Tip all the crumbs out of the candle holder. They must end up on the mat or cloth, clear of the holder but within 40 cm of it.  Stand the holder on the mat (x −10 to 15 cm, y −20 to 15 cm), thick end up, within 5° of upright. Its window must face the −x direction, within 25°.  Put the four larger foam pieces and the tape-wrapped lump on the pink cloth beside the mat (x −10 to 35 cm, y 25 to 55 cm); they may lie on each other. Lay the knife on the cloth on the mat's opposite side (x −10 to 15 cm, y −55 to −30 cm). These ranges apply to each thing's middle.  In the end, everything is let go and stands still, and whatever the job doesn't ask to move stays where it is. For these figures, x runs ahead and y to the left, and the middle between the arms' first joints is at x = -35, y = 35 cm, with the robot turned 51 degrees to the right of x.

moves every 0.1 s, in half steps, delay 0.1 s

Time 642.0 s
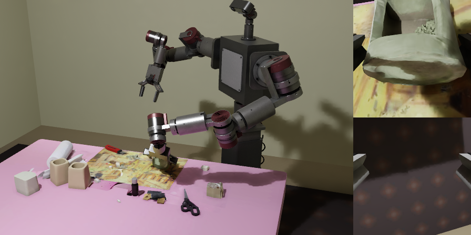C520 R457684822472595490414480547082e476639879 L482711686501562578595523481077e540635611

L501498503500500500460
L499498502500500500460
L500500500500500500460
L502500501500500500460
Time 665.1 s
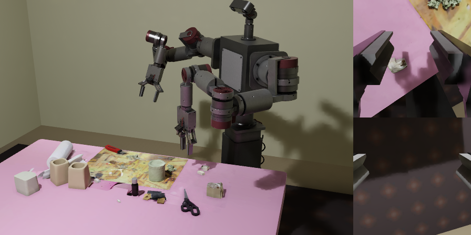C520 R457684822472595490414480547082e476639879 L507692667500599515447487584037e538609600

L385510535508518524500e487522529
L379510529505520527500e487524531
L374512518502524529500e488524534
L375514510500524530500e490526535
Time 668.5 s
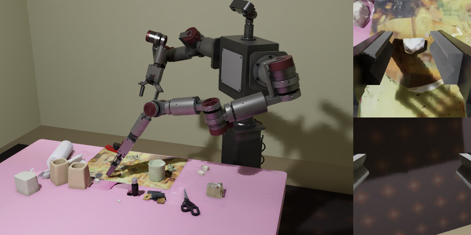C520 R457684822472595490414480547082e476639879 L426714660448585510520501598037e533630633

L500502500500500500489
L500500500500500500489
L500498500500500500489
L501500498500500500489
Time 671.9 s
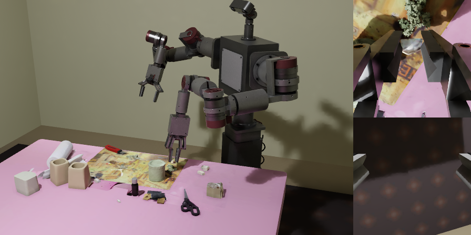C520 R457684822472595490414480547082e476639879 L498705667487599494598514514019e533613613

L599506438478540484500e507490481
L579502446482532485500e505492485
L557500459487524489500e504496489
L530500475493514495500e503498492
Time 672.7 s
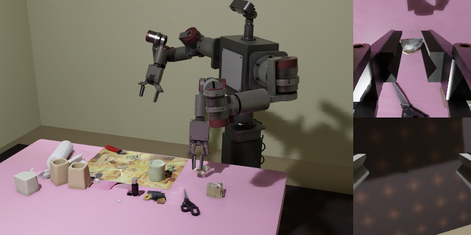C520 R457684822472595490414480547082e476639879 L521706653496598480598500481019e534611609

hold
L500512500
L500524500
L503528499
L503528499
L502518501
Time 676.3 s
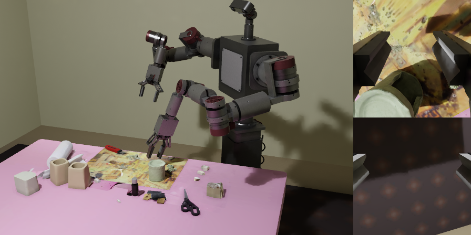C520 R457684822472595490414480547082e476639879 L468702675463593509579526556042e534622613

L337482473539436529500e508544518
L354488450533442527500e510542519
L377498434530446524500e510540519
L399508425527452520500e510538519
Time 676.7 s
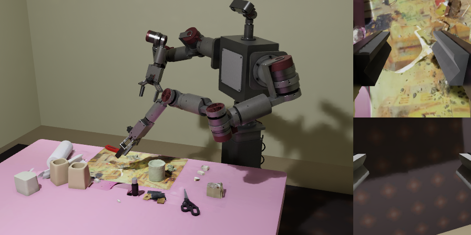C520 R457684822472595490414480547082e476639879 L433698668439579510537517591042e536630617

L422516423522460516500e511534517
L443520428517468512500e509528516
L462520441514474509500e508524513
L477518458509482505500e507516511
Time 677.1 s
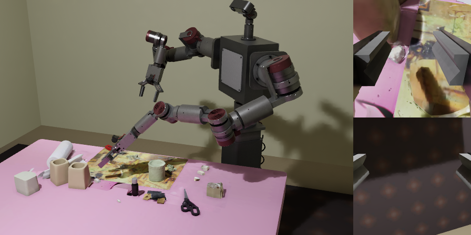C520 R457684822472595490414480547082e476639879 L417700651428570502507504600042e538637620

L488512474505490504500e504510506
L496504492e501504503
hold
hold
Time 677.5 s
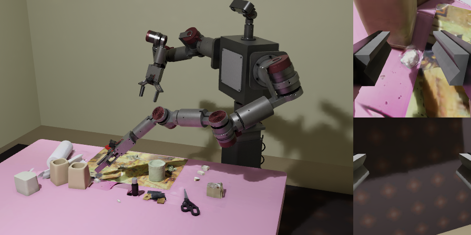C520 R457684822472595490414480547082e476639879 L415702647427568500500500600042e539639621

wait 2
L496510499501510498500
L494516500503520499500
L493516495504518499500
L495512496503512499500
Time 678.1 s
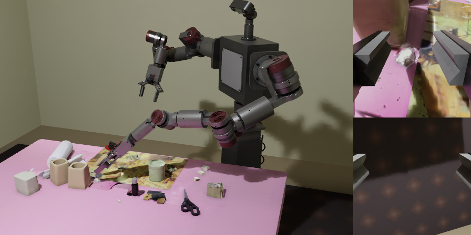C520 R457684822472595490414480547082e476639879 L414705648428569508511500599042e539639619

L496508499503510499500
L496510501504512501500
L494510498504512499500
L496510499503510499500
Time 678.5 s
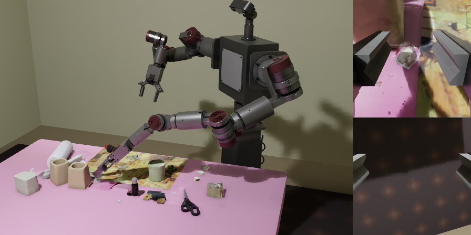C520 R457684822472595490414480547082e476639879 L413708648429569516521499598042e539638619

L496506501504508499500
L497506503503506499500
L497502503
L497504503
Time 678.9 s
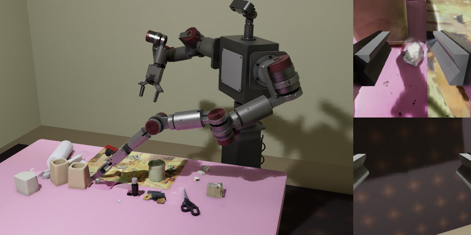C520 R457684822472595490414480547082e476639879 L413710646431569520526498597042e538637620

L497506501
L497504503
L497504503
L499502504
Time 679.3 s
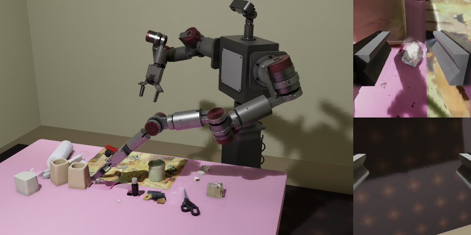C520 R457684822472595490414480547082e476639879 L412711647431569520526498596042e537637622

L499502502
L498504499
L497504501
L497502503
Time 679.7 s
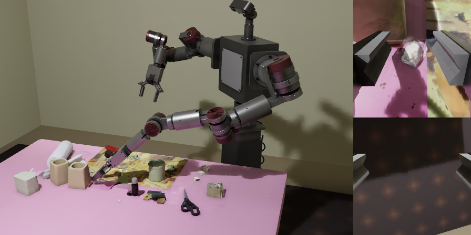C520 R457684822472595490414480547082e476639879 L412712647431569520526498596042e537637624

L499504502
L499504502
L497504501
hold
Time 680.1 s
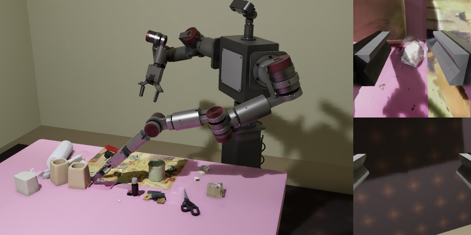C520 R457684822472595490414480547082e476639879 L412713647431569520526498596042e537636625

L499500504
L499502502
L497504501
hold
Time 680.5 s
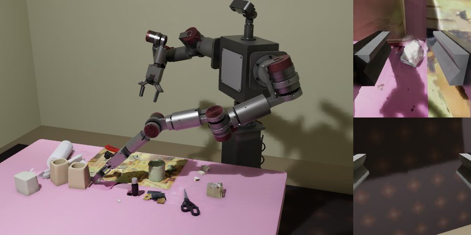C520 R457684822472595490414480547082e476639879 L412713647431569520526498596042e536636627

L499498504
hold
hold
hold
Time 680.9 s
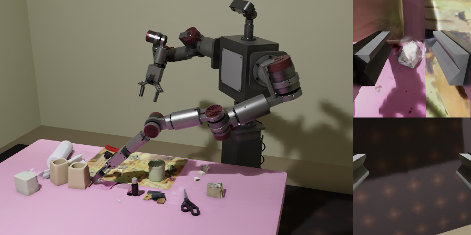C520 R457684822472595490414480547082e476639879 L411713648431569521526497596042e536636628

hold
L500504500500500500495
L500508500500502500495
L499506502502500501489
L498498506502498501489
L499500502500500500489
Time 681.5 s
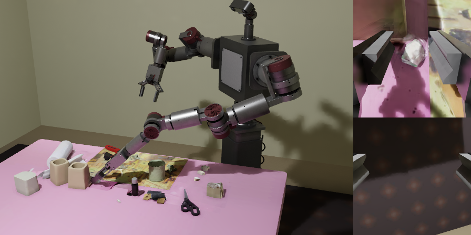C520 R457684822472595490414480547082e476639879 L411714647430569521526497596033e536636630

L500502500500500500489
L499500502500500500489
L499498502500502500489
L499498502500500500490
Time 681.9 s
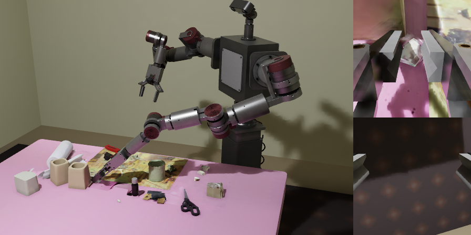C520 R457684822472595490414480547082e476639879 L411714647430569521527498596018e535636630

L499498502500498500491
L500502500500500500495
L501502498500502500495
L502490501500500500495e508506473
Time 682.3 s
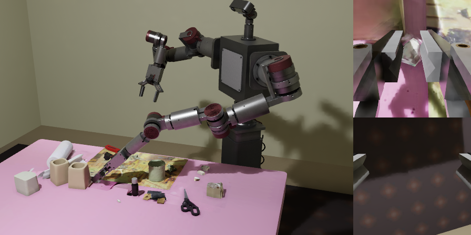C520 R457684822472595490414480547082e476639879 L411714647430569521527498596017e536636630

L502478501500500500505e510508455
L510452491
L512420490
L511410483495502502500
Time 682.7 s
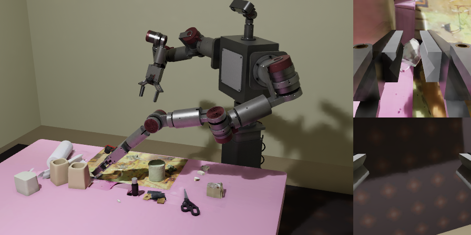C520 R457684822472595490414480547082e476639879 L412706650431569522526495596017e537635621

L508406484
L509404488
L507402492
L504442495
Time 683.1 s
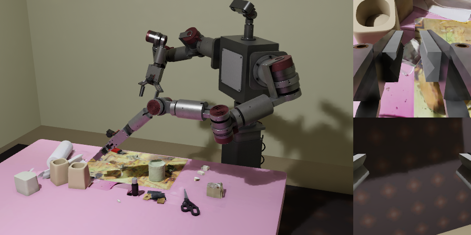C520 R457684822472595490414480547082e476639879 L415687648431569522527497596016e538629609

L499482496
hold
hold
hold
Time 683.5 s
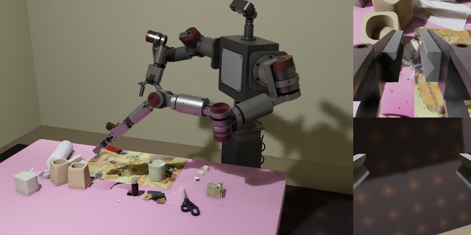C520 R457684822472595490414480547082e476639879 L415681648430568522527497596016e538627607

L504502499498502499500e501498496
L520502497497508497500e505496485
L543504494494514494500e514494467
L564508487490520492500e524490451
L586510484486528491500e532486439
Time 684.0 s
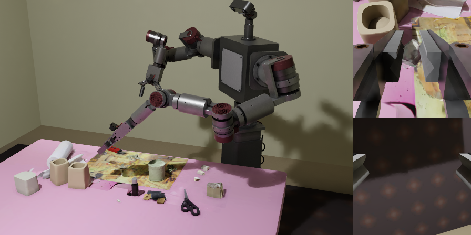C520 R457684822472595490414480547082e476639879 L422682648434571525535500594016e541626602

L611514482486534486500e542484432
L633516484484540486500e549480428
L652518485485544484500e558478427
L670520483485546484505e564478429
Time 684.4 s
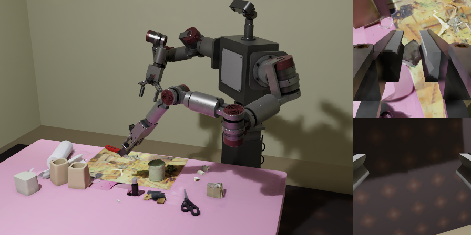C520 R457684822472595490414480547082e476639879 L448686646450580533562506578016e549622589

L682520485485548482500e568476435
L687520482485548482500e567476443
L681514482489546483500e567476450
L668512482491542484500e562478459
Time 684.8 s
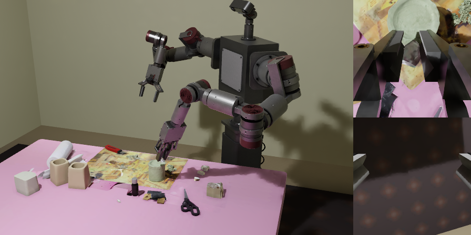C520 R457684822472595490414480547082e476639879 L487690644475589538587504549016e563617576

L641508485494532487500e554482468
L607504487497524490500e542486479
L563502491498514493500e523492489
L523502496e508498496
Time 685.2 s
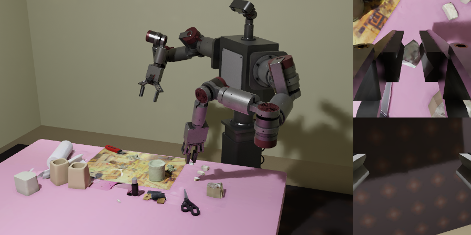C520 R457684822472595490414480547082e476639879 L514692642491592538596498527016e572614570

L504500499
hold
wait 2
L500512500
L500524500
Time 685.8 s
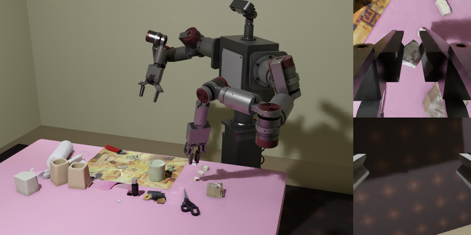C520 R457684822472595490414480547082e476639879 L516692642493592538597497526016e573614569

L500530500
L502530501
L502530501
L502528501
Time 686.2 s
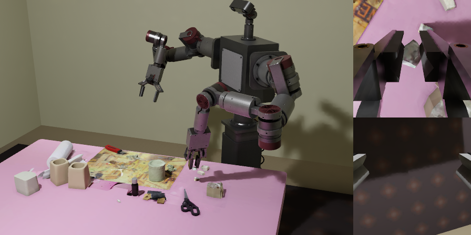C520 R457684822472595490414480547082e476639879 L516698641493592538596497526016e574616569

L502524501
L502526501
L500528500
L502528501
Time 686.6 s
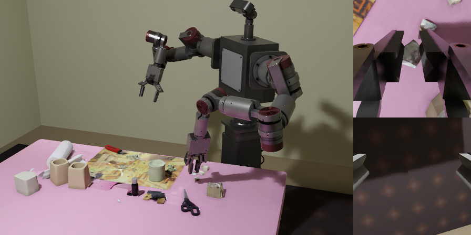C520 R457684822472595490414480547082e476639879 L516703641493592538596497526016e574617570

L502528501
L501530503
L502530501
L502524501
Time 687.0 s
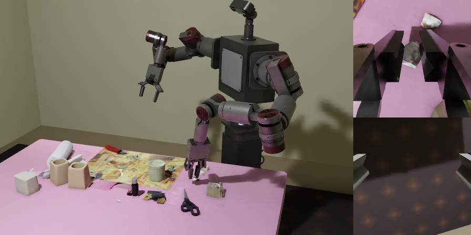C520 R457684822472595490414480547082e476639879 L516709641493592538596497526015e574619570

L500520500
L499518502
L502512501
L502508501
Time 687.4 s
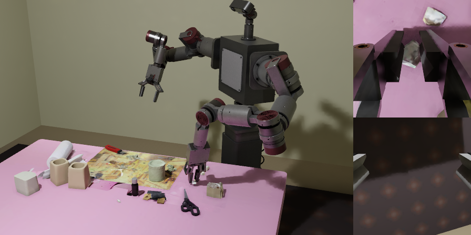C520 R457684822472595490414480547082e476639879 L516713641493592538596497526015e574621571

L500504500500500500517
L500502500500500500517
L500500500500500500511
hold
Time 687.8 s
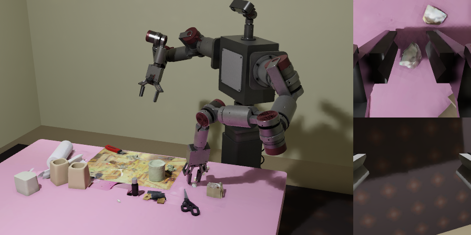C520 R457684822472595490414480547082e476639879 L516714641493592538596497526030e574621571

hold
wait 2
L500490500
L500482500
L500460500500500500530
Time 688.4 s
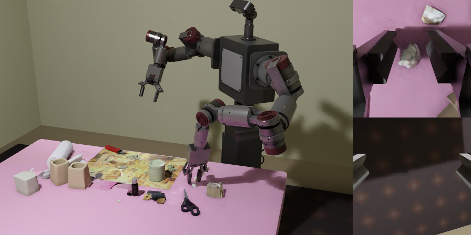C520 R457684822472595490414480547082e476639879 L517713642493592538597497526030e574621571

L497440501500500500530
L496460501499500502519
L496488499
hold
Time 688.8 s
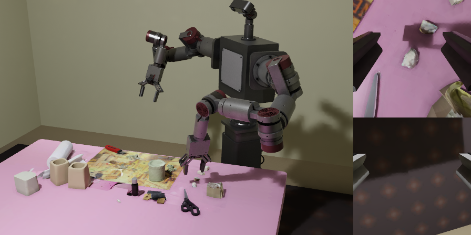C520 R457684822472595490414480547082e476639879 L516705642493592538597497526059e574618570

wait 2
R498500495498502499500e499502497
R490500480494506500500e496508488
R481500459488512498500e492516476
R470500436482518496500e489522464
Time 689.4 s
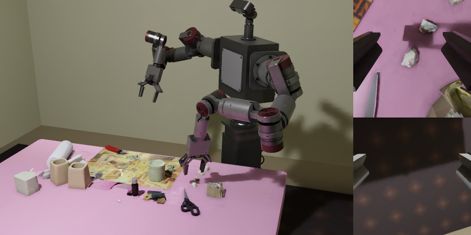C520 R456684819472595488416482551082e476640877 L516705642493592538597497526059e574618570

R461500420478524496500e487526453
R455502407474530495500e489532443
R450504397474534490500e489534430
R448508392474536489500e489534419
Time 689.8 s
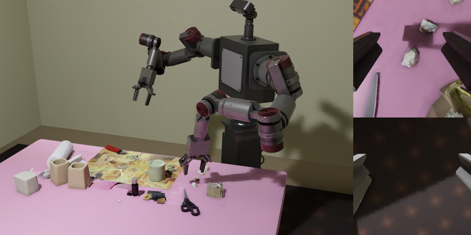C520 R446684802472593478428495570082e473646866 L516705642493592538597497526059e574618570

R446512385476536489500e494532411
R448520384479538488500e497530403
R453526383483540489500e501524396
R461534384489538490500e506520389
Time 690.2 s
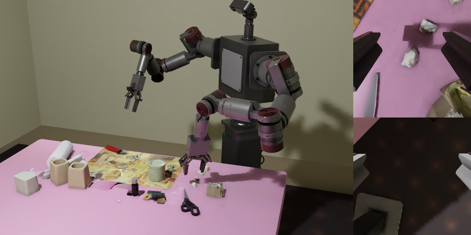C520 R434688780472591471453514587082e472652847 L516705642493592538597497526059e574618570

R469538387493536491500e512512385
R478540390498534495500e518506385
R486540397503530499500e524500385
R494536404508528503500e532494388
